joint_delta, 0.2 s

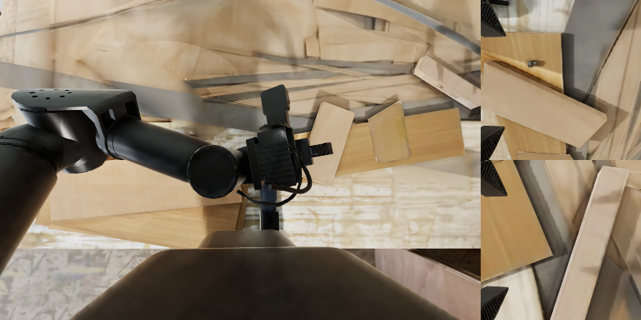R joints -80 -89 100 -61 -75 53 32, 290 -710 71, 19 5 -98, -23 -97 -9, 103. L joints -49 20 -99 -129 125 -28 71, 183 -168 88, 8 -50 -86, 14 -85 50, 103. Camera 146 14 561, 5 -2 -100, 0 -100 2

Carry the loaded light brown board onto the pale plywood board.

R533554525571473457512499 L509509488531501517462499
